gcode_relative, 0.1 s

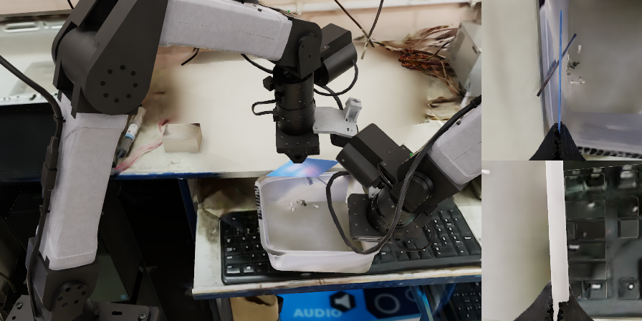R 225 -101 -28, 39 14 -91, 11 -99 -10, 3. L 312 20 51, 16 -3 -99, -99 -8 -15, 1. Camera -245 2 556, 73 15 -67, 13 -99 -8

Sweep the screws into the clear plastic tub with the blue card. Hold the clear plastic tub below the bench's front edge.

T1 G91 G1 X0.0 Y0.0 Z0.0 A0.0 B0.0 C0.0 S0.0
T2 G91 G1 X5.2 Y2.0 Z3.5 A-0.1 B-1.0 C-0.2 S0.3
